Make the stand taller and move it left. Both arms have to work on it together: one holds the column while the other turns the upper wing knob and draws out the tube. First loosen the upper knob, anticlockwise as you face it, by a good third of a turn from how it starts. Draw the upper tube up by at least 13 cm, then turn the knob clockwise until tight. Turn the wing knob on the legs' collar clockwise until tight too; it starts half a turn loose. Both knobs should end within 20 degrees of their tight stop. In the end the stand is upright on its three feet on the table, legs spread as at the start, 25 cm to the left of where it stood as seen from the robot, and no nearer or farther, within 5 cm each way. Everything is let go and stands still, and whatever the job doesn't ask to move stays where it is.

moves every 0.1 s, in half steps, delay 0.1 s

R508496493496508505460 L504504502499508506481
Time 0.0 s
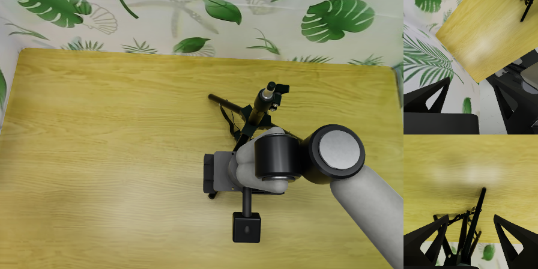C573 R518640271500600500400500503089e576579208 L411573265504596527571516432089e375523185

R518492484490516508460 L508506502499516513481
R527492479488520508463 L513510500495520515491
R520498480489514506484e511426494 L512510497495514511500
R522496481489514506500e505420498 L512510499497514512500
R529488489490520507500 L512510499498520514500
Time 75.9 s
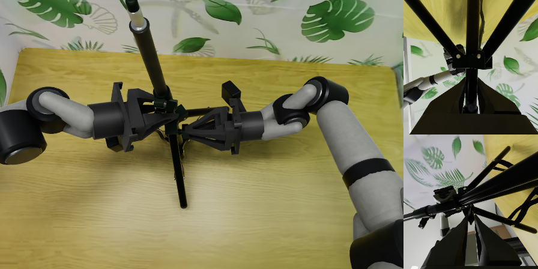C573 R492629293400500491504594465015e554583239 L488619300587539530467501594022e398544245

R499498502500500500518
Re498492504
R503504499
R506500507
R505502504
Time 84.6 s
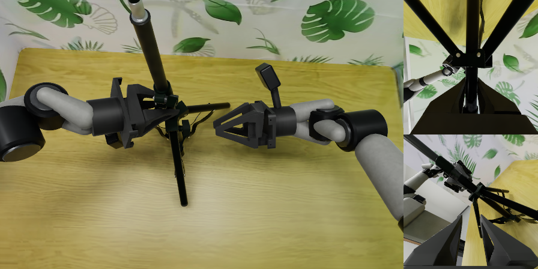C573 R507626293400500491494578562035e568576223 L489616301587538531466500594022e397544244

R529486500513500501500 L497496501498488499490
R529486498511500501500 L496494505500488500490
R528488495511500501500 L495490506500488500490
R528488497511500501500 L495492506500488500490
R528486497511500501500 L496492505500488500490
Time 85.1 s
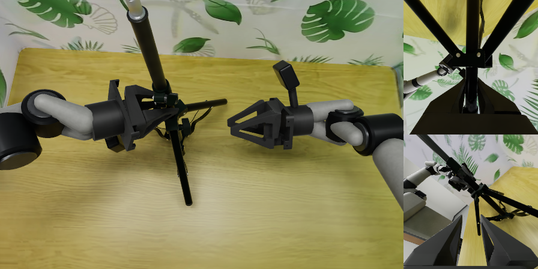C573 R514622293400499491493572569035e570574221 L488615301584538539458500591022e396542243

R521490498509500500500 L497494503498492499490
R523490497509500500500e508502486 L495494502498492499490
R523486497511500501500e508504486 L493494506500490500490
R527490493511500501500 L495494506500488500490
R527492493509498500500 L495494506498488499490
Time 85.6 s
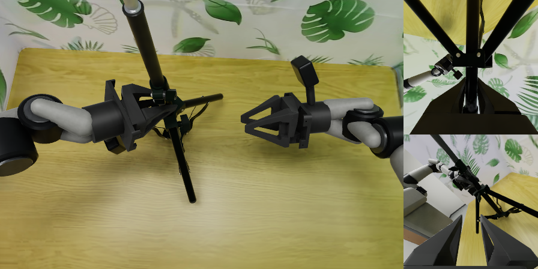C573 R520619292400500492493566575035e572573218 L487614302581538545451500587022e395541241

R528488497511498501500 L494494504497488501490
R529486500511500501500 L494494504499488502490
R532490497511502501500 L494492504500488500490
R525492498507502499500 L496494505500492500490
R513496500 L490492507500480500490
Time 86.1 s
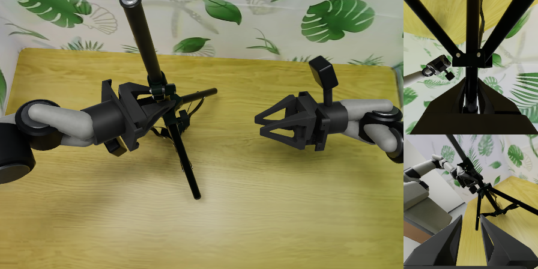C573 R526617291400500490492560580035e573572217 L487612303576539552444500583022e395539240

R505496502 L483486512500466500490
R504496502 L481484509499464497490
R503496503 L479482512501464498490
R503496503 L475488511500462500490
R504496502 L476490509500462500490
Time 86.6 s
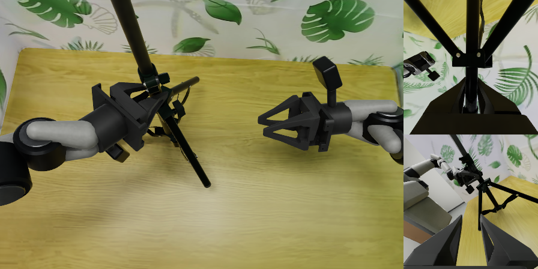C573 R526617291400501491493560580035e573571216 L482609306556539573421499561022e394537238

R502498501 L478494505501464498490
L476496504501464498490
L473504501498464499490
L475508497498464499490
L477514494498466499490
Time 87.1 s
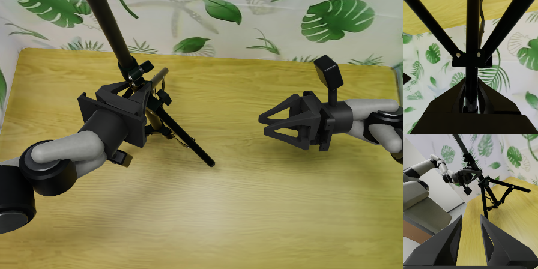C573 R526616291400500491493559580035e573572216 L473608308527539588405499530022e394536238

Re502510496 L481520489498470499490
Re502510496 L486518492498480499490
R495504496 L487518490498484499490
R494504495 L485516489501480498490
R497500501 L486522487500480500490
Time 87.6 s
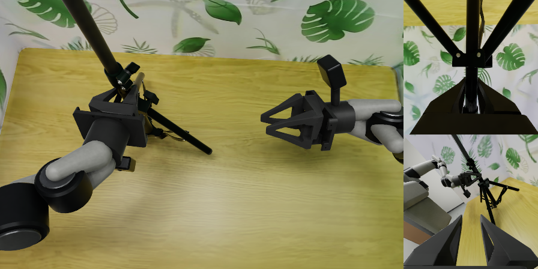C573 R527616292400500492493559580035e573572216 L468612307508539592400499509022e395539240

L494518489498488499490
L493516492500490500490
L490514493500488500490
L492520490498490499490
L492516494500492500490
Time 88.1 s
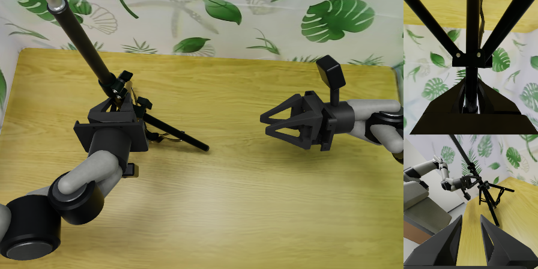C573 R527616291400500491493559580035e573572216 L464616304496540592400500496022e397543243

L491514496502494501490
L495514496500496500490
L498514495500496500490
L497514497
L497514497500496500490
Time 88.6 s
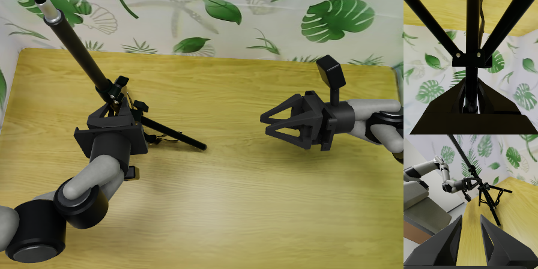C573 R527616291400500491493559580035e573572216 L463618303491539592400499491022e398545244

L497514497e496520505
L500512496500498500490e496520505
L499508497
L497508501
L499508502
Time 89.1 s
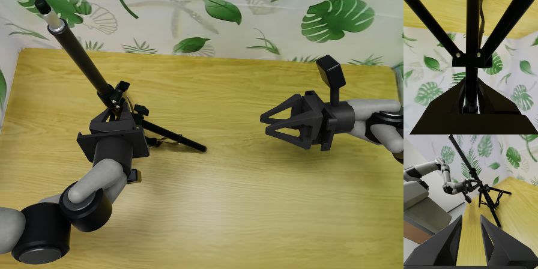C573 R527616291400500491493559580035e573572216 L462620303490539591401499489022e398548245

L500512500
L503512499
L501512498
L503512497
Re502510496 L503514497
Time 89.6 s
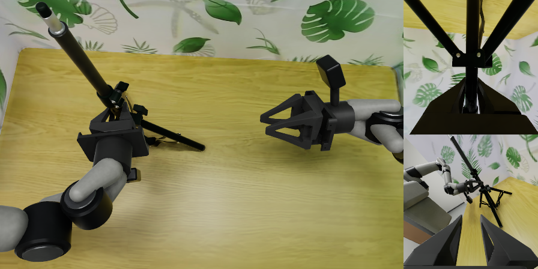C573 R527616291400500491493559580035e573573216 L462622303489539592401500488022e398549246

Re502510496 L502514496
R499504497 L502512496
R499504497 L501508498
L500508496
L500508496
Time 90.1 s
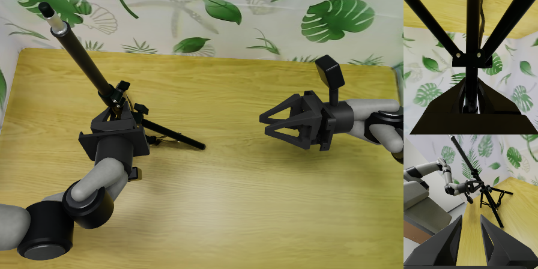C573 R527616291400500491493559580035e573574215 L462622304489538592401500489022e399549246

L500508496
L499508497
L499508497
L499508497
L499506497
